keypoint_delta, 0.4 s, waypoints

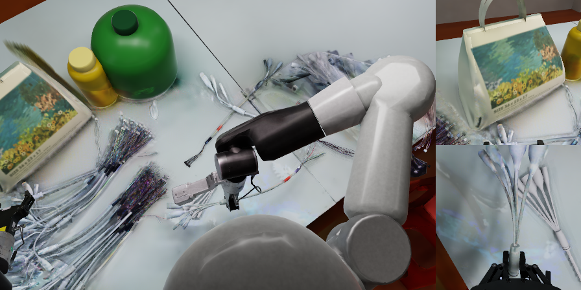R 30 996 203, -4 99 -11, -25 10 96, 15. L -524 922 187, -27 58 77, 94 0 33, 69. Camera 1091, 0 94 35, 100 0 0

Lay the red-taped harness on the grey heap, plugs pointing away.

R496450518523501518533499490
